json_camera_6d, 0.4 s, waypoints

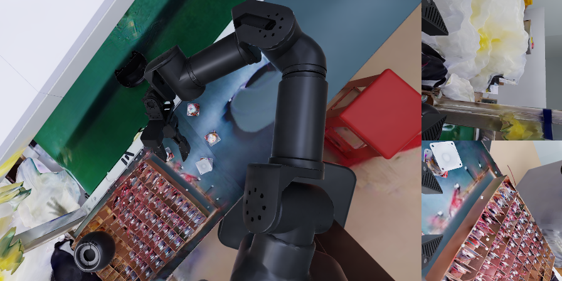R -122 58 821, 13 71 70, -98 1 18, 61. L -429 555 709, -80 -46 38, 47 -88 -8, 108. Camera 853, -17 2 -99
{"right": {"position": [-0.122, 0.058, 0.821], "rotation": [-0.121, 0.708, -0.696, -0.984, 0.007, 0.178], "gripper": 0.061}, "left": {"position": [-0.429, 0.555, 0.709], "rotation": [-0.376, -0.111, -0.920, 0.467, -0.881, -0.084], "gripper": 0.108}}

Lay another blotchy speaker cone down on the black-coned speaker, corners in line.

{"right": {"position": [-0.173, 0.042, 0.845], "rotation": [-0.255, 0.743, -0.619, -0.967, -0.195, 0.165], "gripper": 0.062}, "left": {"position": [-0.429, 0.555, 0.709], "rotation": [-0.376, -0.111, -0.920, 0.467, -0.881, -0.084], "gripper": 0.108}}
